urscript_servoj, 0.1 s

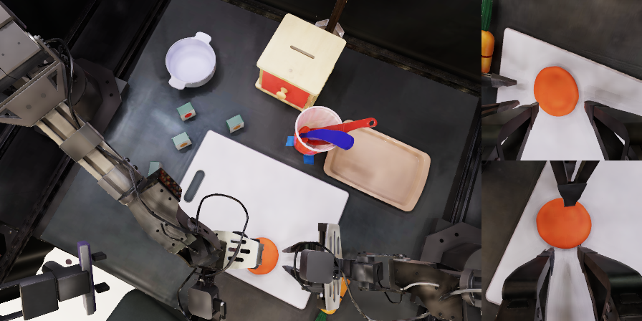R joints 17 1 60 -6 -19 4, -122 -120 45, -26 69 -67, 94 35 0, 25. L joints -22 26 9 21 31 36, -147 -37 45, 0 -49 -87, -29 83 -47, 51. Camera -118 -12 717, 21 10 -97, 42 -91 0
servoj([0.2940, 0.0145, 1.0440, -0.1051, -0.3291, 0.0757]) # right
rq_move(136) # right
servoj([-0.3791, 0.4471, 0.1498, 0.3719, 0.5354, 0.6246]) # left
rq_move(7) # left

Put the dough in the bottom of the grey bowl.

servoj([0.2925, 0.0459, 1.0462, -0.0946, -0.3577, 0.0634]) # right
rq_move(131) # right
servoj([-0.3916, 0.4614, 0.1463, 0.3795, 0.5244, 0.6029]) # left
rq_move(0) # left
